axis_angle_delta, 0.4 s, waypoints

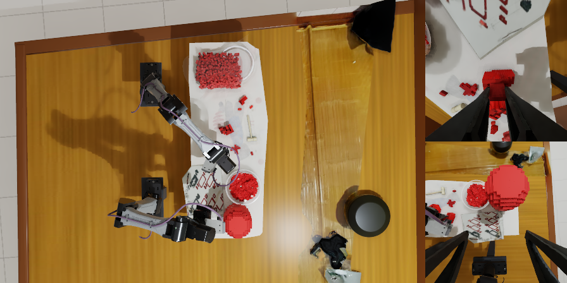R 281 -322 293, 46 -1 -89, -2 -100 0, 90. L 299 -52 72, -1 -2 -100, -91 41 0, 23. Camera 351 1 1996, -4 0 -100, 100 -1 -4

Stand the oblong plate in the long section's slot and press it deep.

right position: 0.0 0.0 0.0
left position: 0.0 0.2 0.1; rotation: -0.70 -0.71 0.05 0.3; gripper: 0.0
